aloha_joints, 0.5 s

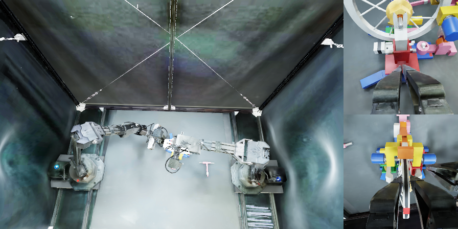R joints -13 15 -5 -4 79 -87, 111 -53 167, 8 -2 -100, 24 97 0, 9. L joints 37 21 28 -97 40 132, 175 7 68, -20 -83 -52, -97 25 -2, 0. Camera -202 5 1269, 43 -2 -90, 2 -100 3
[0.652, 0.364, 0.497, -1.685, 0.706, 2.305, 0.00, -0.218, 0.258, -0.084, -0.077, 1.383, -1.518, 0.16]

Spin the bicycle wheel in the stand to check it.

[0.652, 0.364, 0.497, -1.685, 0.706, 2.305, 0.00, -0.217, 0.259, -0.075, -0.077, 1.377, -1.517, 0.50]
